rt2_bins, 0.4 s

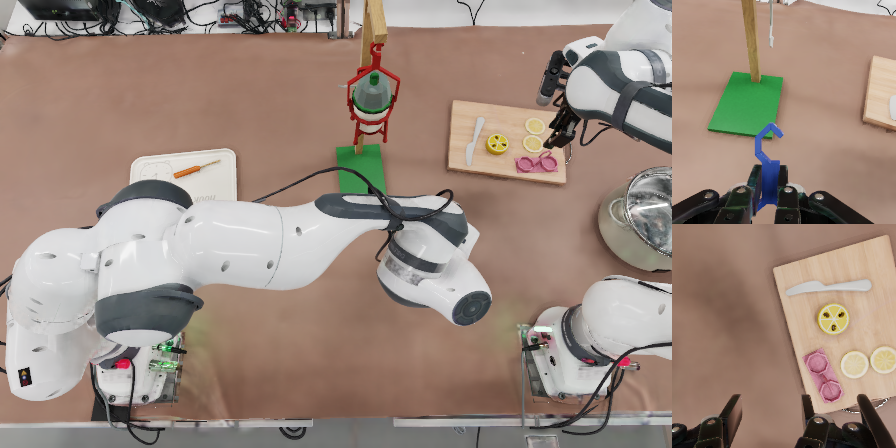R 415 -460 267, 0 1 -100, 92 -40 0, 50. L 250 -144 173, 72 12 -69, 20 -98 4, 14. Camera -92 24 1045, 36 1 -93, 0 -100 -1

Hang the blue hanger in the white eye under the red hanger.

0 128 128 128 128 128 128 105 116 116 139 132 90 84 255
